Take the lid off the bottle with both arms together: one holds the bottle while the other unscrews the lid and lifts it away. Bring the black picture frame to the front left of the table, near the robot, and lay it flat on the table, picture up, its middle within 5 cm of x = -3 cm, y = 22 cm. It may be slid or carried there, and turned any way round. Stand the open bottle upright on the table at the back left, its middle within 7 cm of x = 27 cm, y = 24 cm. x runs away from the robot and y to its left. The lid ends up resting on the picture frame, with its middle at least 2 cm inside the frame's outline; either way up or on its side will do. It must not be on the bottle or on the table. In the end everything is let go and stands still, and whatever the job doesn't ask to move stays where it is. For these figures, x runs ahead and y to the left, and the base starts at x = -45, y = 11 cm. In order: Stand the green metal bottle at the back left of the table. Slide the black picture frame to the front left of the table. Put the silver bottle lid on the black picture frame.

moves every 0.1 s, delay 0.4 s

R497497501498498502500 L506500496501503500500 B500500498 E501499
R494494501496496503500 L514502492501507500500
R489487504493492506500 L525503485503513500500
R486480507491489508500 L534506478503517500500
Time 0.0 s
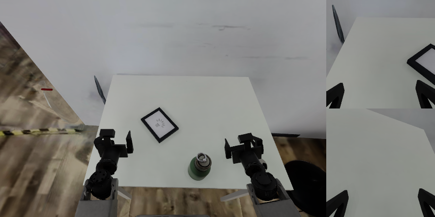C556 R576656320501539592595472511089e587639162 L454649323502533594600499499089e459641163 E500555

R485476508490488507500 L537508473503519501500
R485475509489488507500 L538507473504520500500
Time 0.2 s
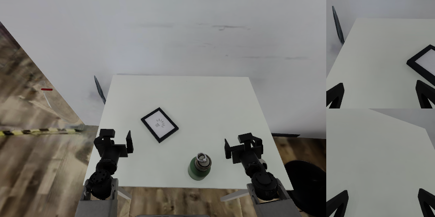C556 R576656320498542591596475514089e589639163 L456648323504532595600498496089e458641162 E500555

R483476508488487506500 L538507473504520500500
R484476509489486505500 L538508473504520500500
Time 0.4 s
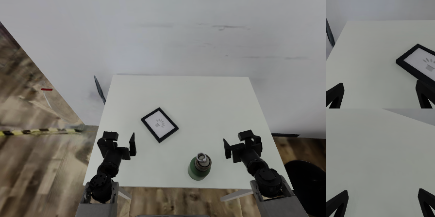C556 R573654321488548587596482523089e592640166 L462648319515529595599498485089e454639159 E500555

R483477510490484502500 L538509473503520499500
R483479510491484499500 L536509473503519499500
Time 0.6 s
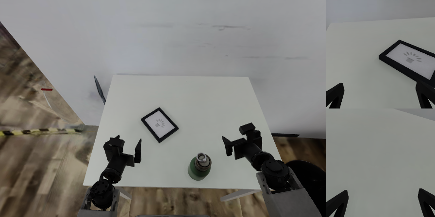C556 R570650322479554581594489532089e597641173 L470649314528525593596498472089e449636155 E500555

R481481510491481495500e616441575 L536508473503519499500
R478482508489478493500e623423589 L538509473503520499500
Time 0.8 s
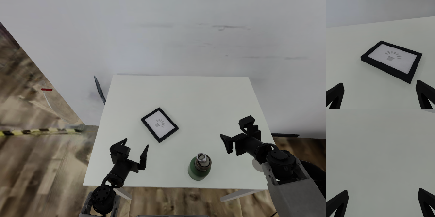C556 R566646324469560574591497541089e603641180 L478649310540521589591499459089e443634153 E500555

R476481509487473490500e624407607 L537509473503520498500
R475475512486470488500e620392622 L536508475503520498500
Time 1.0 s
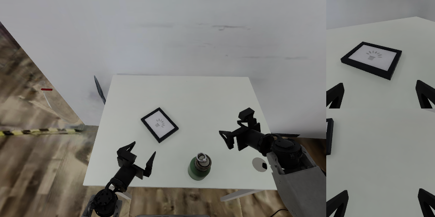C556 R563640326462561570587499549089e611640188 L485649305552518584585499447089e439633152 E500555

R477473514486467485500e612378634 L535507476503519498500
R479472515485464482500e602366641 L536505477503519497500
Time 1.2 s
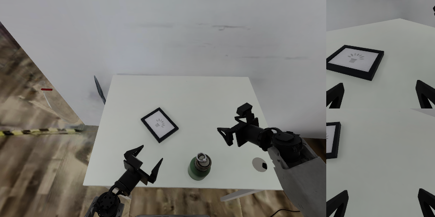C556 R560640327458562566584500554089e621636194 L493650299563516576577500436089e435632152 E500555

R481472516484463479500e591355647 L533505478503518497500
R483472516482460476500e580345653 L529506480502516498500e487505518
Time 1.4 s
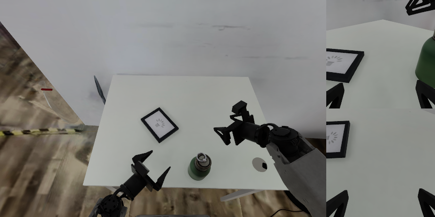C556 R556637328453564561580500561089e629631202 L501652293573513567568499426089e431631153 E500555

R488475516482461475500e571342649 L518505488501510499500
R494477516482462473500e564340645 L510504493501507500500
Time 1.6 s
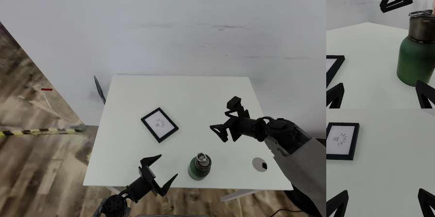C556 R551635329449565556574500567089e635627210 L508652289582509557557499418089e428632156 E500555

R504481515483466474500e559346631 L504503496501504500500
R512483514484470474500e555353617 L501502498
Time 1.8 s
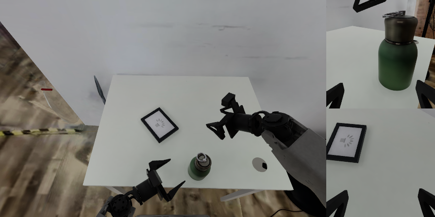C556 R546633330446566552569499573089e639623218 L515653284587507548548499412089e427633158 E500555

R520486513485474475500e552360604 L500502498
R526488513486478476500e548368592 L501503497
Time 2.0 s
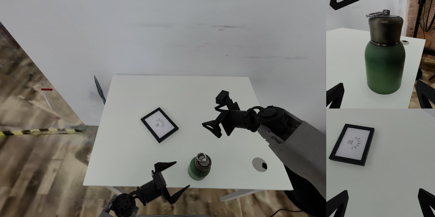C556 R542631331443567547563499577089e641619225 L517653283590506544544499410089e425634160 E500555

R531489512487481477500e544376580 L501503497
R535491512488484479500e540385569 L501503498
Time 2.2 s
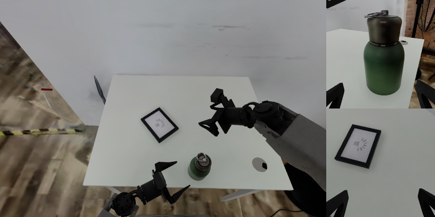C556 R538630331442569543558498581089e643616231 L517653283590505544544500410089e425634161 E500555

R537492512489487480500e537395559 L500502499
R538492511490490482500e533405549
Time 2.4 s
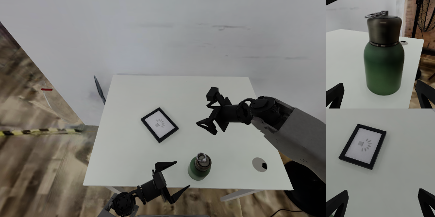C556 R536630331441571539553498585089e645611237 L517653283590505543544500410089e425634161 E500555

R538493511491492484500e529415540
R536493510492494486500e525425532
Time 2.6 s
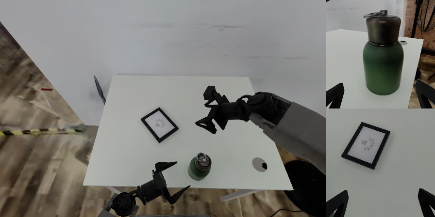C556 R535629331442573535549498587089e647607242 L517654283590505543543500410089e425634161 E500555

R534493509493496488500e521436525
R530494508495497490500e518447519
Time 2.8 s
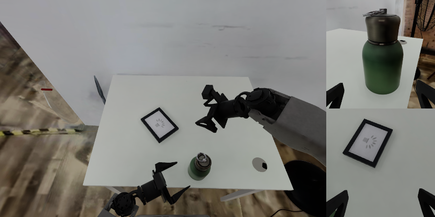C556 R535629332443576531546498589089e649601246 L517654283590506543543500410089e425634161 E500555

R525494507496498492500e514459513
R519494505497499494500e510470509
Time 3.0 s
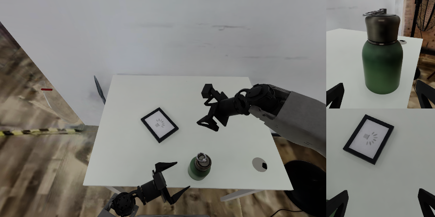C556 R537629332445579528543498590089e651596249 L517654283590506543543500410089e425634161 E500555

R513495504498500497500e506481505
R505496502
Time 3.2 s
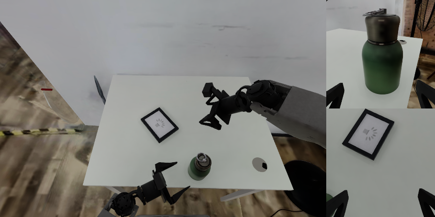C556 R540629333448581525542499591089e653590252 L517654283590506543543500410089e425634161 E500555

R499500498
R497504494
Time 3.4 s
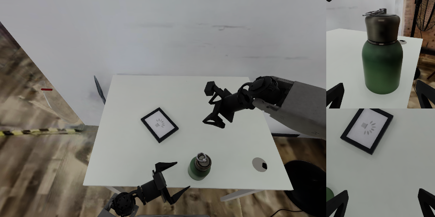C556 R543628334451584523541499591089e655585254 L517654283590506543543500410089e425634161 E500555

R497504494
R497504494
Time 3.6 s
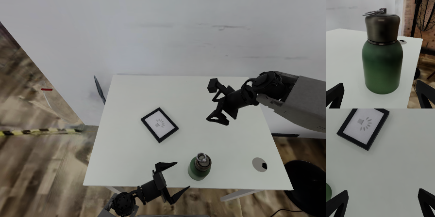C556 R545626336452584524542498591089e656582254 L517654283590506543543500410089e425634161 E500555

R498503496
R499502498
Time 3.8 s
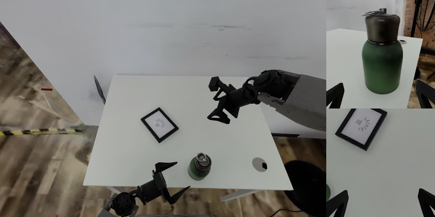C556 R545626336452584524542498591089e656582254 L517654283590506543543500410089e425634161 E500555

hold
hold
L507501502
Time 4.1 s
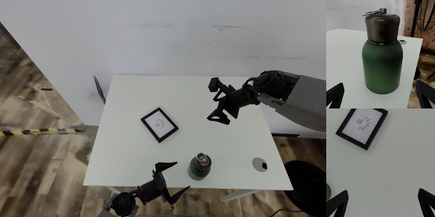C556 R545627335452584523542499591089e656582254 L517654283590506543543500410089e425634161 E500555

L514501505
L526502511
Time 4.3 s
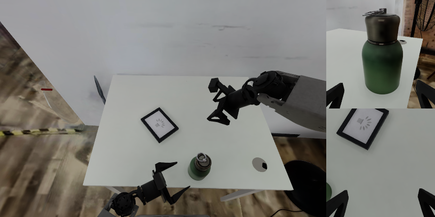C556 R545627335452584523541499591089e656582254 L517654283590506543543500410089e425634161 E500555

Re503487504 L535501517
Re504484505 L535499518
R501495503 L529497517
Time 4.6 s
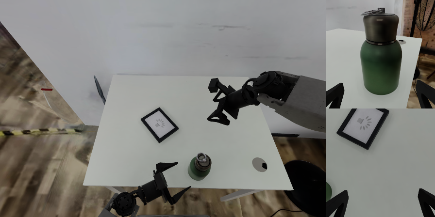C556 R545627335452584523541499591089e656582254 L520655282591506541541500409089e426635162 E500555

R503489508503501500500 L518498512
L511499509
